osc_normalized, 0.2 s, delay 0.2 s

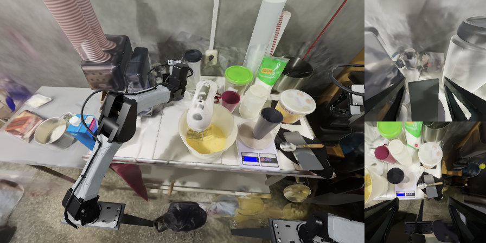R 277 -405 312, 48 0 -88, 0 -100 0, 98. L 644 138 123, 91 27 -31, 27 -96 -6, 73. Camera -19 9 626, 58 9 -81, 9 -100 -4

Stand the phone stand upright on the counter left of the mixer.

[0.000, 0.000, 0.000, 0.000, 0.000, 0.000, -1.00, -0.001, -0.002, 0.002, 0.001, -0.004, 0.007, -0.28]
